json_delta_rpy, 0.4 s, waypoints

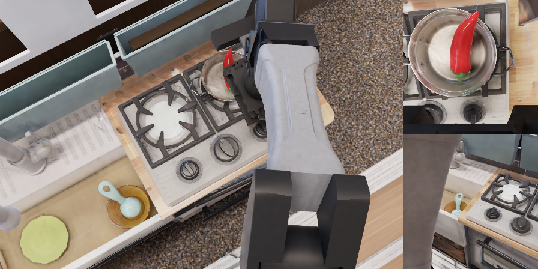R 273 -193 53, 10 1 -100, -10 -100 -2, 35. Camera 150 -1 767, 21 -12 -97, -50 -87 0

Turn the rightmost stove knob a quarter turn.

{"arm": {"position": {"x": -9.7, "y": -5.1, "z": -23.7}, "rotation": {"roll": 0.2, "pitch": 2.7, "yaw": -0.6}}}
